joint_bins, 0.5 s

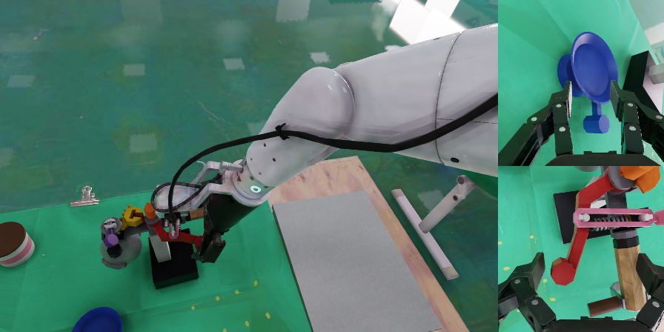R joints 122 -75 -131 60 -49 -39 29, 530 -46 207, 23 35 -91, 97 -10 21, 96. L joints 3 84 18 -83 -72 16 99, 368 174 61, 85 -4 -52, 42 -55 72, 43. Camera 220 -48 763, 63 -19 -75, -20 -98 7

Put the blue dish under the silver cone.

128 128 129 128 127 128 128 254 129 129 153 130 115 156 197 111
